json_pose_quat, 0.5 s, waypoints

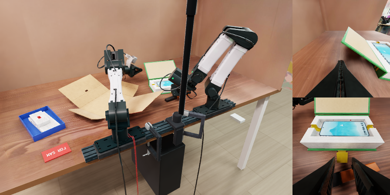R 217 -179 30, 79 -18 -59, -22 -98 1, 35. L 526 -112 66, -1 -98 -17, -100 1 -1, 0. Camera -592 453 565, 76 -42 -49, -48 -88 0
{"right": {"position": [0.217, -0.179, 0.030], "rotation": [0.055, 0.887, -0.097, 0.449], "gripper": 0.035}, "left": {"position": [0.526, -0.112, 0.066], "rotation": [0.455, 0.536, -0.548, 0.454], "gripper": 0.000}}

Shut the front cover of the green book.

{"right": {"position": [0.219, -0.177, 0.032], "rotation": [0.052, 0.884, -0.099, 0.454], "gripper": 0.014}, "left": {"position": [0.495, -0.156, 0.097], "rotation": [0.454, 0.545, -0.543, 0.450]}}
